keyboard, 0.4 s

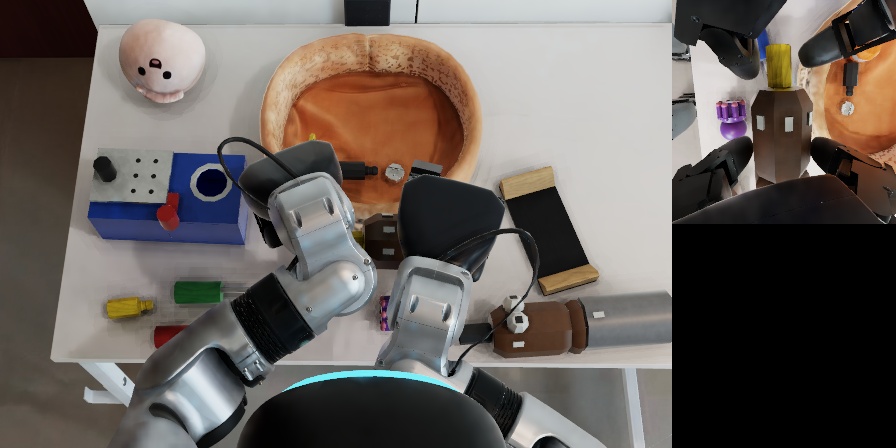R 54 761 318, -13 97 20, 3 -20 98, 49, tips -17 55 129, -18 113 126, -50 44 58. L -19 753 319, 32 91 -25, -14 31 94, 35, tips 10 61 124, 12 105 131, 46 41 54. Camera 849, -3 92 40, 100 3 0

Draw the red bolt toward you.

R> d28 r4 w2 x47 L> a50 r20 w4 i5 e4 x2
